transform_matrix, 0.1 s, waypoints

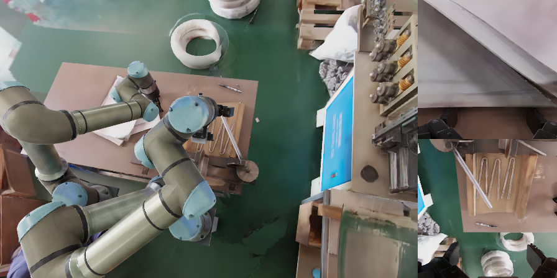R 372 -288 421, 48 2 -88, -3 100 1, 88. L 550 78 3, 0 0 -100, 90 44 0, 87. Camera 40 -428 1130, 30 17 -94, 20 -97 -11
right matrix: -0.876 -0.027 0.482 0.372 -0.018 1.000 0.023 -0.288 -0.483 0.011 -0.876 0.421; gripper: 0.088
left matrix: -0.436 0.900 -0.002 0.550 0.900 0.436 -0.005 0.078 -0.003 -0.004 -1.000 0.003; gripper: 0.087

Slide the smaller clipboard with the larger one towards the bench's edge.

left matrix: -0.432 0.902 -0.001 0.550 0.902 0.432 -0.005 0.096 -0.004 -0.002 -1.000 0.004
